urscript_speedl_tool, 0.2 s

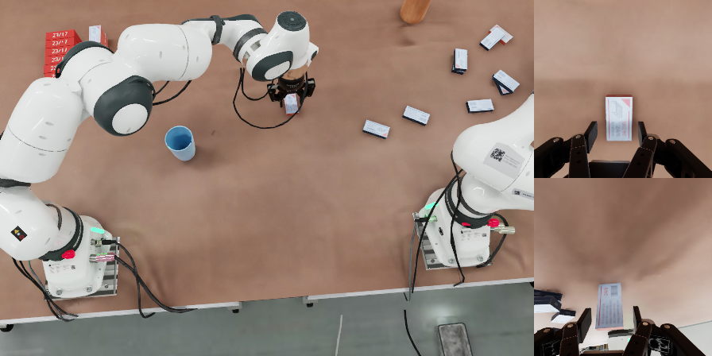R 870 1125 677, -49 69 -53, 70 -5 -71, 58. L 63 1152 668, 4 100 -4, 99 -3 12, 58. Camera 1184, -1 94 34, 100 1 0

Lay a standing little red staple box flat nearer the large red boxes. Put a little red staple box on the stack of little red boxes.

speedl(in_tool([0.000, 0.000, 0.000, -0.04, -0.01, -0.01]), a=5) # right
rq_move(90) # right
speedl(in_tool([-0.002, 0.000, 0.001, 0.00, -0.01, 0.00]), a=5) # left
rq_move(90) # left
